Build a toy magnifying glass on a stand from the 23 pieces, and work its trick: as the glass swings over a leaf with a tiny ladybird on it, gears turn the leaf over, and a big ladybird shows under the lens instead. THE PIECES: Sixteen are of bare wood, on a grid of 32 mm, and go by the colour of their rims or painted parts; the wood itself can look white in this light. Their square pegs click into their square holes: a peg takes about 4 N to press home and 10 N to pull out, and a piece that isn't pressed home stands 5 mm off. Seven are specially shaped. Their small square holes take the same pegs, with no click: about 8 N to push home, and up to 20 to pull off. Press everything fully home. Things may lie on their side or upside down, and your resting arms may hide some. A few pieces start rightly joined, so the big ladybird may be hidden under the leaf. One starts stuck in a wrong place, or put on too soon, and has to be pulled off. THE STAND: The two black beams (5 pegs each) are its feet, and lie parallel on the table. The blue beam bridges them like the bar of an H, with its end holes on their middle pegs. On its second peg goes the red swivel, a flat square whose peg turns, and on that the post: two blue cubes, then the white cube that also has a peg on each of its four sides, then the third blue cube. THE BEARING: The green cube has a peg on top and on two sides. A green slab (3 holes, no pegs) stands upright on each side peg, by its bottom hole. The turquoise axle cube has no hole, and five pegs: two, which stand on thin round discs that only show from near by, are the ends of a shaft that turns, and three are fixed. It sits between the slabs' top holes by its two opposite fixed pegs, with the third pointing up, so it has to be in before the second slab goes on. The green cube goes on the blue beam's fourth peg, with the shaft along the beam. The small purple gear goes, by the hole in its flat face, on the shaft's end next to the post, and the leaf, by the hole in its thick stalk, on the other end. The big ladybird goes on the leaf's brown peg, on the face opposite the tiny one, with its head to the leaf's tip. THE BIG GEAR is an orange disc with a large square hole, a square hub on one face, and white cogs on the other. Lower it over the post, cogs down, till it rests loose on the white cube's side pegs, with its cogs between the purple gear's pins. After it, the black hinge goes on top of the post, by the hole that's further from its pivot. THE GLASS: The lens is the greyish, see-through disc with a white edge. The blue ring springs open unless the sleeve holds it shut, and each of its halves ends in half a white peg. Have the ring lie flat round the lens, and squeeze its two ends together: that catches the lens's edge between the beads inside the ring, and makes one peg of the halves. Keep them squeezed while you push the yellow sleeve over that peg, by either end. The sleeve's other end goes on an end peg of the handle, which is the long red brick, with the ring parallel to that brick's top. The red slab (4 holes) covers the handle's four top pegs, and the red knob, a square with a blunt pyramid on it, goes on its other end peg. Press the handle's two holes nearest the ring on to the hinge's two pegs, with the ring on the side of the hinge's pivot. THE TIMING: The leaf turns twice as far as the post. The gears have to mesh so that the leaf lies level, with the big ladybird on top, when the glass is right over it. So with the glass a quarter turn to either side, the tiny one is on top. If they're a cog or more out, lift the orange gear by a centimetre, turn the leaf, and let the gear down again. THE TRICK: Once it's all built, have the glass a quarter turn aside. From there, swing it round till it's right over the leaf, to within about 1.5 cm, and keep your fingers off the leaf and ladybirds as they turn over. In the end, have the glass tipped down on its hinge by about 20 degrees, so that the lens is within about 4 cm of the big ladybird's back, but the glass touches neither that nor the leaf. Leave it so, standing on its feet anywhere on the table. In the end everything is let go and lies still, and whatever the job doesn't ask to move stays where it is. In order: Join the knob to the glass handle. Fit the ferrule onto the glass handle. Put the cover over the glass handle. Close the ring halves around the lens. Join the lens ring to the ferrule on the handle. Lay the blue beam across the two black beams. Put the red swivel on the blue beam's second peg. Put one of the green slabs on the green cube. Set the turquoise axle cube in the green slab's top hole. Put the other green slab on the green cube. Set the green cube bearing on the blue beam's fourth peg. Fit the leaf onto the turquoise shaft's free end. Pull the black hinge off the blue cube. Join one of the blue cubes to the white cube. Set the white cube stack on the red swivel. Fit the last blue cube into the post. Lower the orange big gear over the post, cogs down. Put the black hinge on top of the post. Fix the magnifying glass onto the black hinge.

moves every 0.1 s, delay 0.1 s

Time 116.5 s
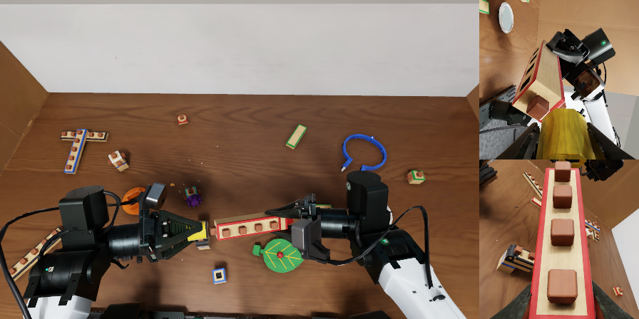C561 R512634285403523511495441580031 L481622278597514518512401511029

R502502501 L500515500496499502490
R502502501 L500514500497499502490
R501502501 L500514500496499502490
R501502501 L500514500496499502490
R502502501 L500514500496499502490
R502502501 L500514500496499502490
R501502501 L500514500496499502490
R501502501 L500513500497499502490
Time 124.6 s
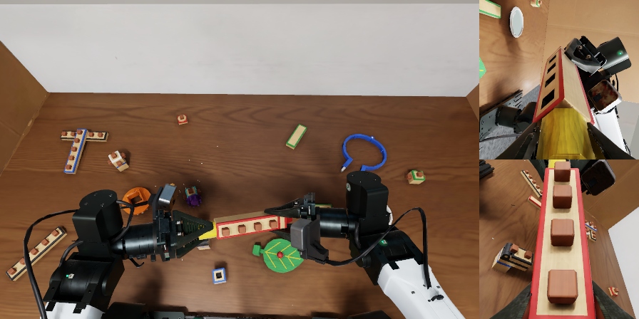C561 R512634286403523512496438579032 L486628280596518520515402513029

R497493489498495503490 L502497494498504498490
R498494492499496502490 L501497495499503498490
R499494495500498502490 L500495496500503498490
R500495498500499501490 L500494497501502498490
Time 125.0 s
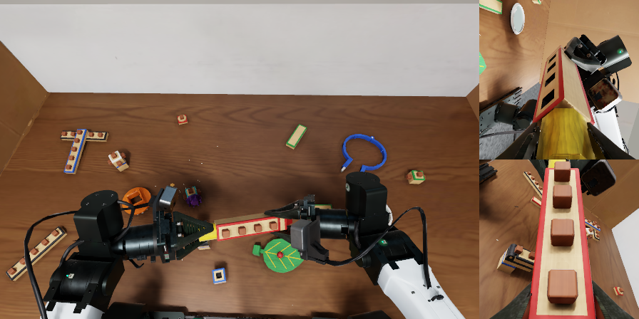C561 R512634285403523511495441580032 L486628279596518519515402516029

R501497500500500500490 L499493497502502498490
R502498501500501500490 L499493497501502498490
R501498502 L500493498502502498490
R501497502 L500493498502502498490
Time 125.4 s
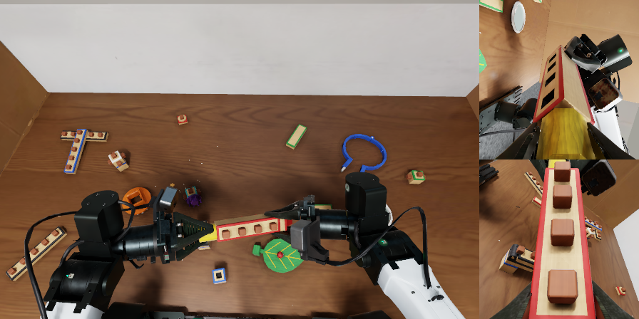C561 R512635285403523511495441581032 L486629279597518519515403516029

R501497502 L500493498502502498490
R501497502 L500493498502502498490
R501497502 L500493498502502498490
R501497502 L500493498502502498490
R501497502 L500493498502502498490
R501498502 L500493498502502498490
R501498502 L500494498501502498490
R501498502 L500494498501502498490
R501498502 L500494499
R501498502 L500494499
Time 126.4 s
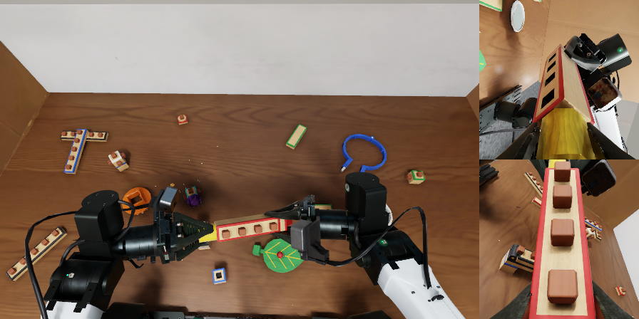C561 R512635285403523511495441581032 L486629279597518518515403517029

R501498502 L500494499
R501498502 L500494499502502499526
R501498502 L500494499502502499526
R501498501 L500494499502501499520
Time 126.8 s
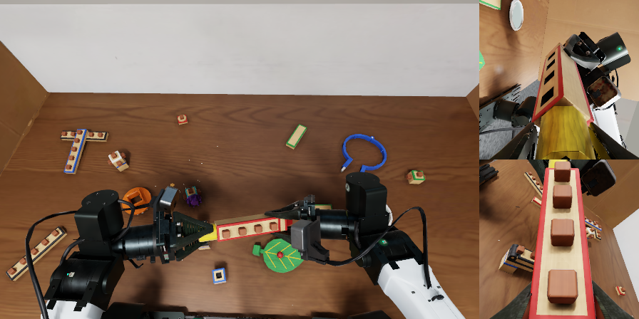C561 R513635285403523512496441581032 L486628278597517517514402516043

R498498498 L500496501
R498497498 L499498503501498502500
R498497498 L499499505500497502500
R498498498 L499499505500497502500
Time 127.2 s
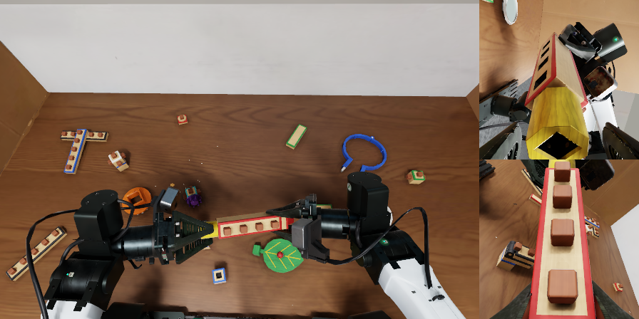C561 R513635286404524513496441581032 L486627277598515514513402514053

R498498497 L499499505500497502500
R498498497 L499499505500497502500
R498497498 L499499505500497502500
R498498498 L499499505500497502500
R498498497 L499499505500496502500
R498498497 L499499505500496502500
R498498497 L499499506500497502500
R498498498 L499500505500497502500
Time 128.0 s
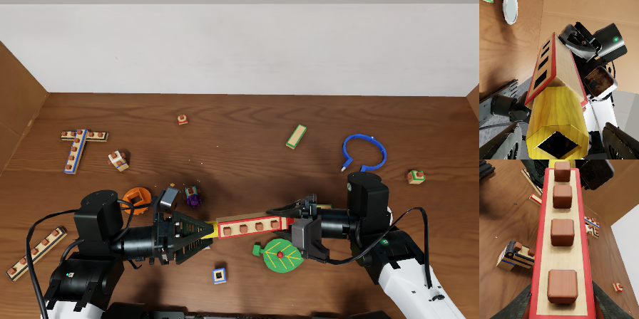C561 R513635286404524513496441581032 L486627277598515514513402514053

R498498498 L499499505500497502500
R498498497 L499499505500497502500
R498498498 L499499505500497502500
R498498498 L499500505500497502500
R498498498 L499500504500497502500
R498498497 L499500504500497502500
R498498498 L492496499502496501500
R498498498 L486493494504495500500
R498498498 L488491494507497499500
R498498498 L488490497509498500500
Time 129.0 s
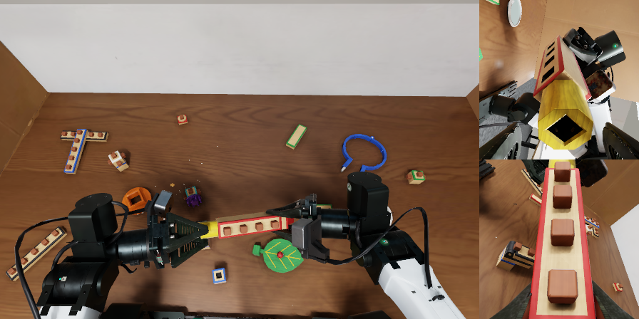C561 R513635286404524513496441581032 L483627276597515519512402518053

R498498497 L487494498505497501500
R498498498 L488496502507497501500
R499498498 L490495503511498502500
R499498498 L491495501510498502500
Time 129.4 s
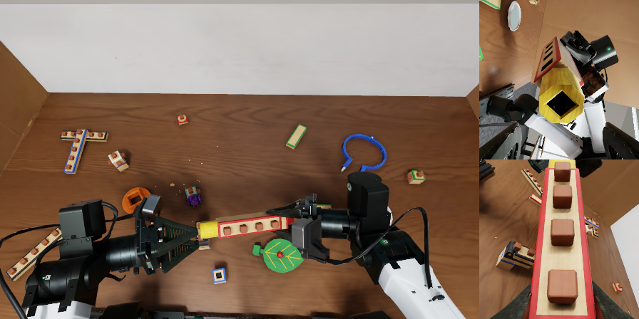C561 R513635286404524513496441581032 L479626275596515523510403521053

R499498498 L491495501510498502500
R499498498 L493495501511499503500
R499498498 L493495501512500503500
R499498498 L493495500511499503500
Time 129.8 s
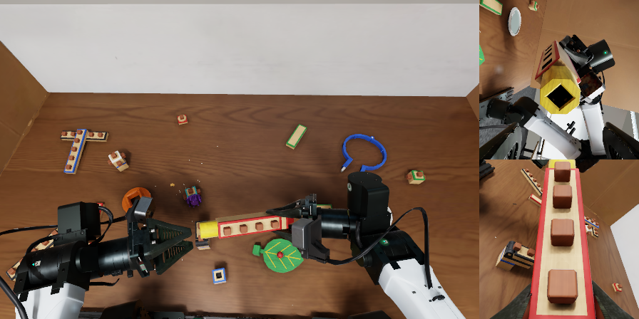C561 R513634286404523513496441580032 L476625275595515526509403522053

R499499499 L493496501513499504500
L496496501513500504500
L498497501511501504500
L499498501506501502500
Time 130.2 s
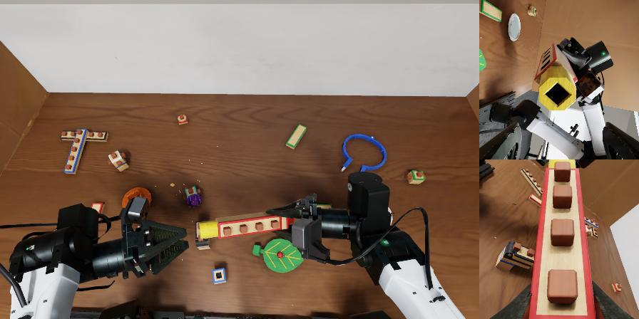C561 R513634286404523513497441580032 L474625275595515528510402516053

L499498500503500501500
hold
hold
hold
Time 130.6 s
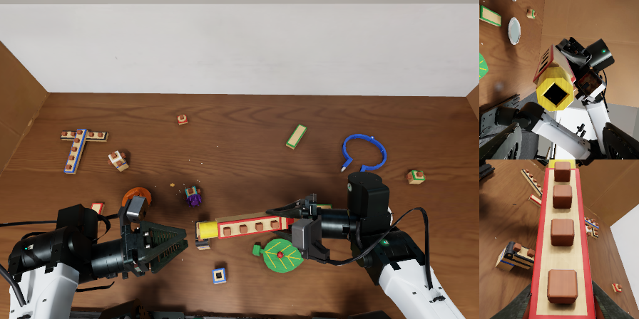C561 R513634286404523513496441580032 L474624275595515529512401511053

hold
hold
hold
hold
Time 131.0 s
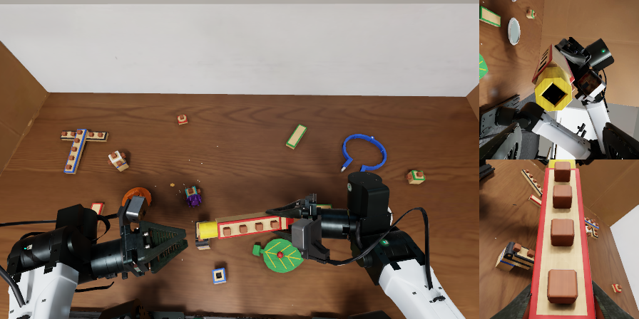C561 R513634286404523513496441580032 L474624275595515529512401511053

hold
L499502501500500501500
L497505504500500504500
L493510509501500509500
L487516513501501515500
L480523517502501521500
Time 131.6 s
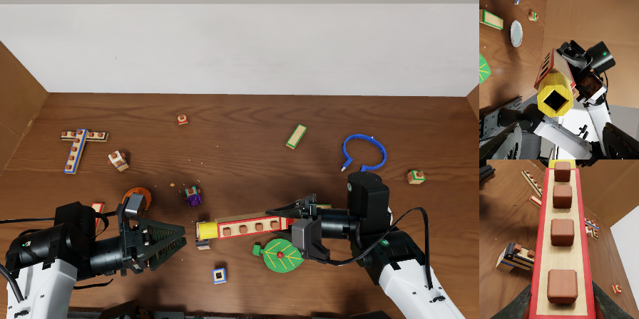C561 R513634286404523513496441580031 L473624277594517530515402510053

L474531520502502527500
L467537521502503532500
L458540523502503536500
L448544523500504539500
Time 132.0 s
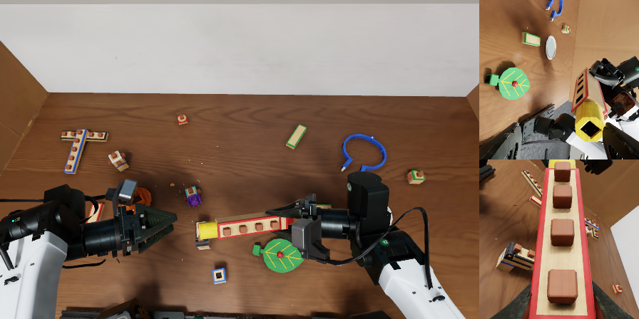C561 R513634286404523513496441580031 L464631285588538530537407508053

L440546521498505541500
L431547519496506542500
L424547516494507543500
L419545512493508542500
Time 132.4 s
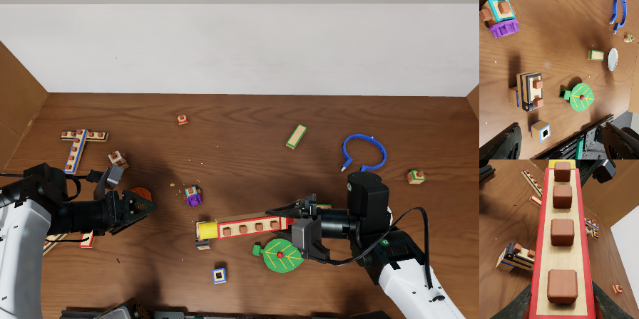C561 R513634286404523513496441580031 L446642295569567529568427506053

L415542508490508542500
L414537503488508540500
L414533499487508538500
L417528496486508535500
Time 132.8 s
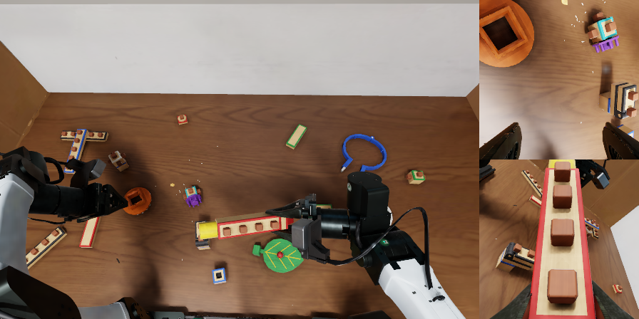C561 R513634286404523513496441580031 L422653301541589521590458505053

L423524493485507532500
L431519491486506528500
L441515490487505524500
L453511490489504519500
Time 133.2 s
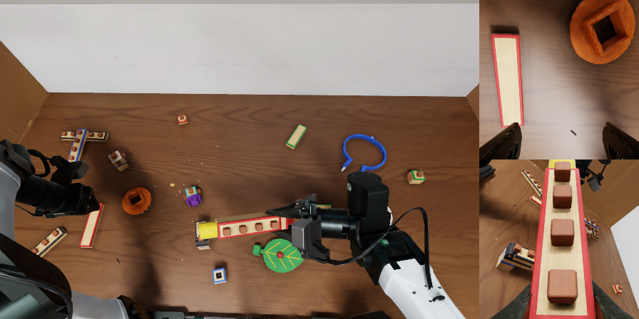C561 R513634286404523513496441580031 L400660302515598510599485502053

L466508492491503514500
L478505494494502510500
L486503497496501507500
L490502498497501506500
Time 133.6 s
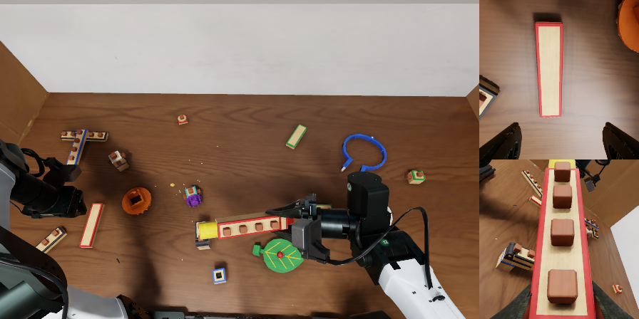C561 R513634286404523513496441580031 L392662300505600503600495500053

L491502499497500505500
L492503499497500505500
L492503499498500504500
L493503499498500504500
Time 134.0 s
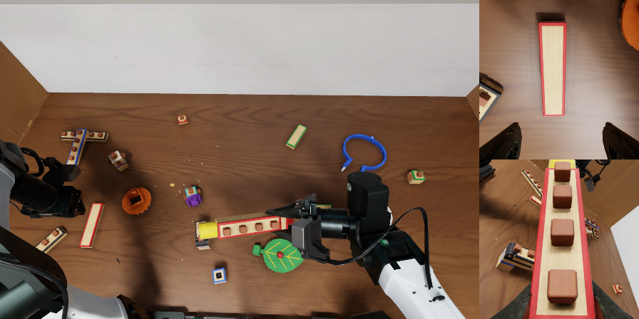C561 R513634286404523513496441580031 L391661300504600503600496499053

L493503499498500504500
L493503499498499504500
L493503499498499504500
L493503499498499504500
L493503499498499504500
L493503499498499504500
L495503498497499503500
L497503498
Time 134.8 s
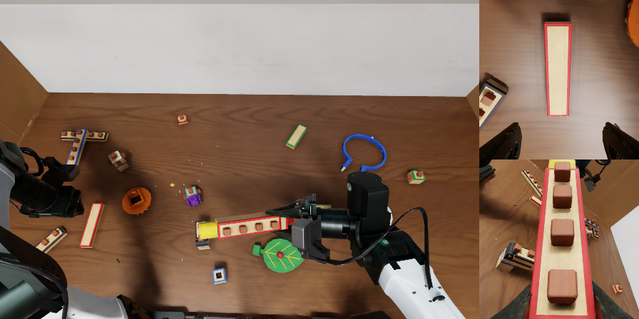C561 R513634286404523513496441580031 L390662300502600503600498498053

L499502499
hold
hold
hold
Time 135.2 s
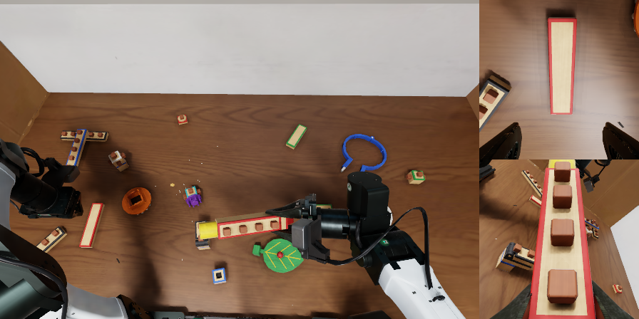C561 R513634286404523513496441580031 L390662300501600501600499499053

R498499501499503501490
R496499503497507502490
R493505505491513502490
R492515507483519501490
R491522513477525501490
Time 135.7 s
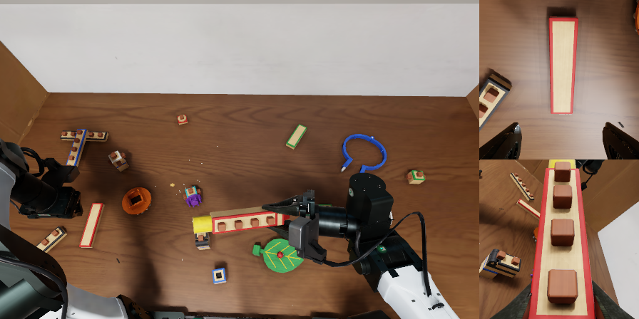C561 R510630287403518517502436577032 L389662300500600501600500499053

R491525520475530502490
R492532525474534502490
R494538529474536501490
R497541531475538501490
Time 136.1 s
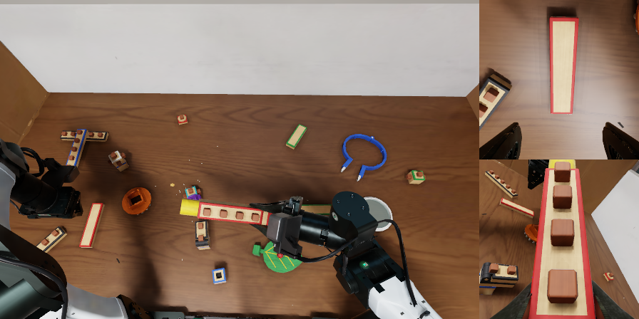C561 R503633290407519532520451585032 L389662300500600501600500500053

R499542532477539500490
R501543532479539501490
R504543532481539501490
R504543533481540502490
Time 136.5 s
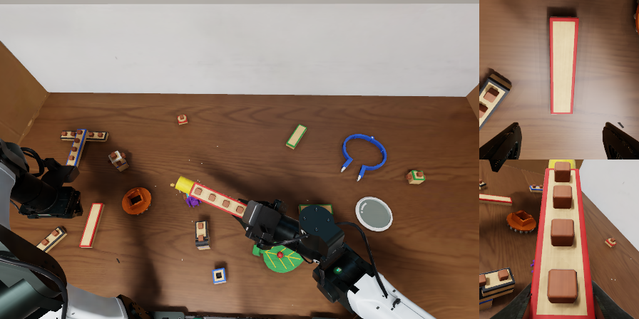C561 R497640295417524550541467585032 L389662300500600501600500500053

R503539533483539502490
R503538533485539503490
R502531534488539505490
R502532533488539505490
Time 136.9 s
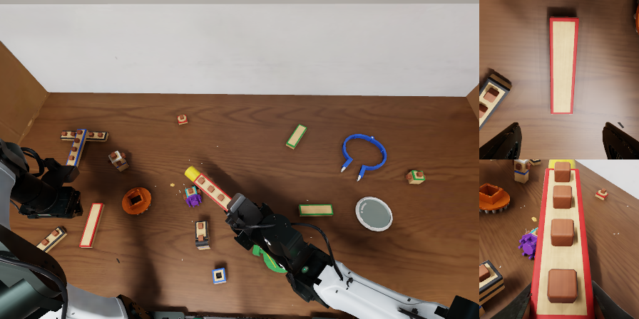C561 R491657302437538568568485572032 L389662300500600501600500500053

R503537530488539504490
R503539528489538505490
R504540526490536505490
R507536522493531504490
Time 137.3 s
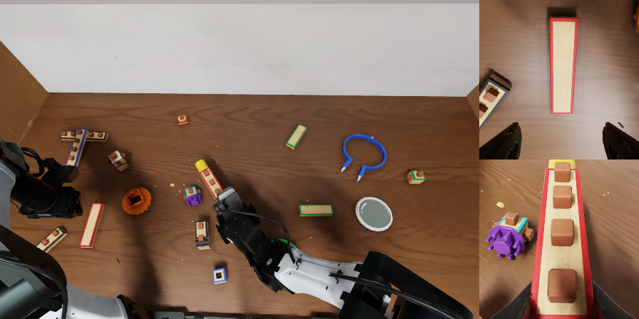C561 R487671309459549577587496549031 L389662300500600501600500500053

R508531518497525504490
R512523512500518503490
R514518508502513501490
R514508507503510500490
